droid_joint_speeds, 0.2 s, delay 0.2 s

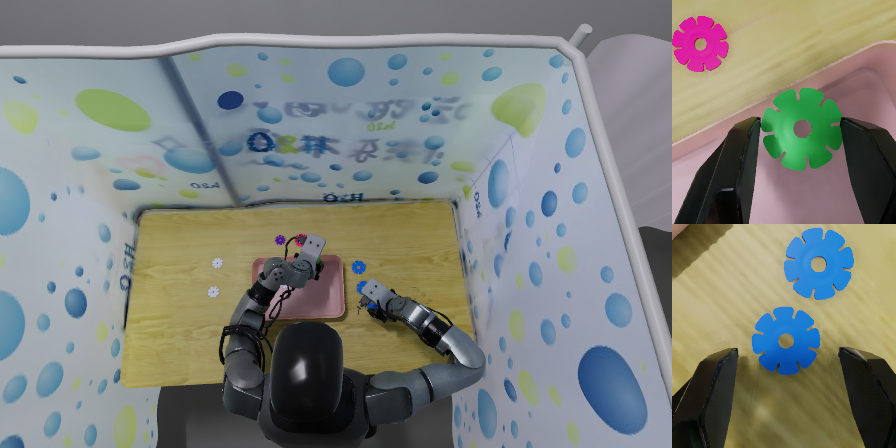R joints -45 -71 50 -23 59 50 10, 232 -148 34, 25 33 -91, 79 -61 0, 50. L joints -60 22 -24 10 -89 75 58, 335 33 67, 45 -20 -87, -39 -92 1, 39. Camera 44 -23 1134, 36 0 -93, 4 -100 2

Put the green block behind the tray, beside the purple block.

[0.00, 0.00, 0.00, 0.00, 0.00, 0.00, 0.00, 0.39, -0.07, 0.24, -0.09, 0.07, 0.09, -0.05, -0.38, 0.65]
